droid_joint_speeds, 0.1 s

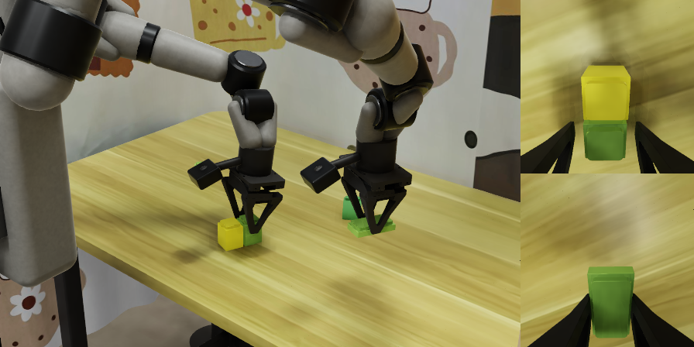R joints -59 67 -75 -90 -40 -40 -47, 366 -326 111, -1 1 -100, 47 88 0, 31. L joints -46 -2 -68 -61 -54 -57 -70, 358 -98 38, -12 6 -99, 40 92 0, 49. Camera -566 -865 685, 71 57 -42, 63 -78 0

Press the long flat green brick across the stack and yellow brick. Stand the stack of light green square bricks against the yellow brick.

[0.00, 0.00, 0.00, 0.00, 0.00, 0.00, 0.00, 1.00, -0.14, 0.08, -0.02, -0.09, 0.45, 0.03, -0.17, 0.44]
